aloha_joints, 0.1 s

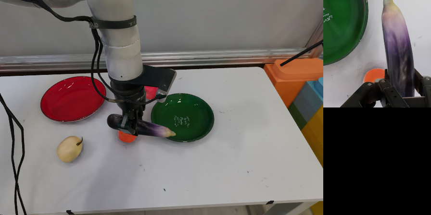R joints 40 66 -13 93 -58 89 161, 437 6 122, 0 -2 -100, -99 -14 1, 33. Camera 134 -214 613, 61 28 -74, 40 -91 -1
[0.697, 1.151, -0.233, 1.629, -1.019, 1.558, 2.805, 0.38]

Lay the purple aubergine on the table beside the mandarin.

[0.731, 1.096, -0.240, 1.723, -1.014, 1.560, 2.846, 0.00]
